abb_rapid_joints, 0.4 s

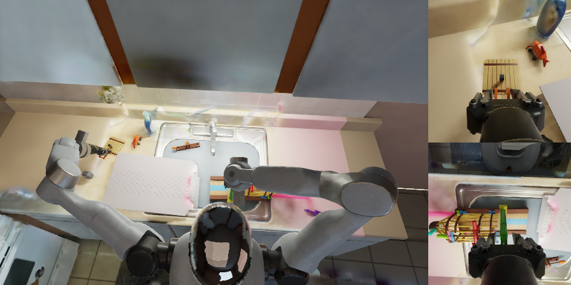R joints -92 -69 86 129 27 9 -56, 309 -56 219, 27 1 -96, -4 100 -1, 38. L joints 121 33 -21 -58 -109 8 42, 544 634 34, 48 -15 -86, -29 -96 0, 41. Camera -95 11 1228, 52 3 -85, 6 -100 1
T_ROB_R: MoveAbsJ [-92.0,-69.0,86.1,128.8,27.0,8.8,-55.9], vmax, fine, tool0;
T_ROB_R: g_MoveTo 38.1;
T_ROB_L: MoveAbsJ [121.1,32.9,-20.6,-58.1,-108.6,8.5,41.7], vmax, fine, tool0;
T_ROB_L: g_MoveTo 41.5;

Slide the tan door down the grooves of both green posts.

T_ROB_R: g_MoveTo 38.4;
T_ROB_L: MoveAbsJ [121.1,33.0,-20.6,-58.2,-108.6,8.5,41.7], vmax, fine, tool0;
T_ROB_L: g_MoveTo 0.0;
